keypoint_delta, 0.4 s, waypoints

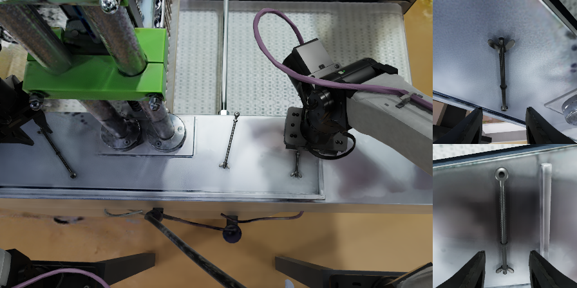R 168 648 177, 1 100 -1, 99 -1 -15, 35. L -335 635 191, 21 94 -28, 80 0 60, 34. Camera 696, 0 97 26, 100 0 0

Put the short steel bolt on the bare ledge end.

R499540500504500501495501502 L500500500496500498503500503
